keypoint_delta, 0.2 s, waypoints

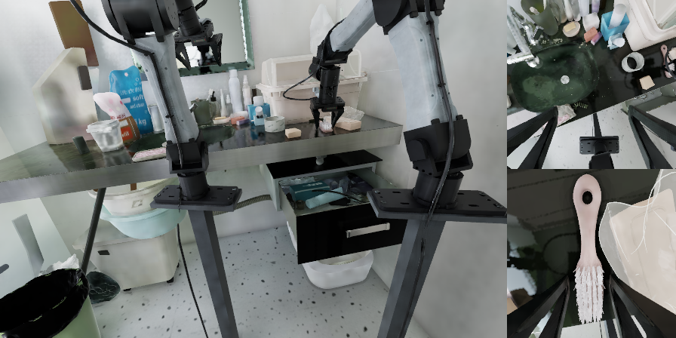R 240 211 782, 0 98 21, 100 0 -2, 54. L -151 -27 731, 10 89 45, 98 -1 -20, 98. Camera 539, -4 42 91, 100 10 0

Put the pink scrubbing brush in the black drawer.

R499502500495500499504500499 L500500500
